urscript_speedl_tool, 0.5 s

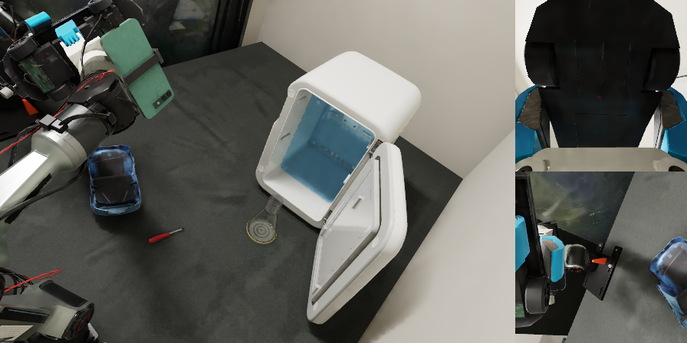R -238 399 640, -44 33 84, 58 81 -2, 59. L -256 413 616, 55 -39 -73, 55 83 -3, 129. Camera 786, 19 69 70, 96 -27 0

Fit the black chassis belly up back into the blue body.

speedl(in_tool([0.001, 0.002, -0.001, -0.01, 0.00, 0.00]), a=5) # right
rq_move(122) # right
speedl(in_tool([0.000, 0.001, 0.000, 0.00, 0.00, 0.01]), a=5) # left
rq_move(111) # left
